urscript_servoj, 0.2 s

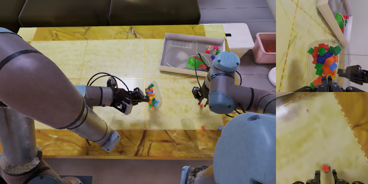R joints 77 -89 136 -138 -90 -166, 394 -259 46, 0 0 -100, -45 -89 0, 22. L joints 53 -61 144 -226 -123 -247, 385 1 106, 21 -84 -50, 12 -49 86, 4. Camera 1 -1 857, 49 5 -87, 2 -100 -4
servoj([1.3450, -1.5511, 2.3813, -2.4046, -1.5755, -2.8944]) # right
rq_move(192) # right
servoj([0.9265, -1.0715, 2.5191, -3.9510, -2.1400, -4.3122]) # left
rq_move(245) # left

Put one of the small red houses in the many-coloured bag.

servoj([1.3457, -1.4812, 2.4035, -2.5021, -1.5790, -2.8843]) # right
rq_move(191) # right
rq_move(255) # left
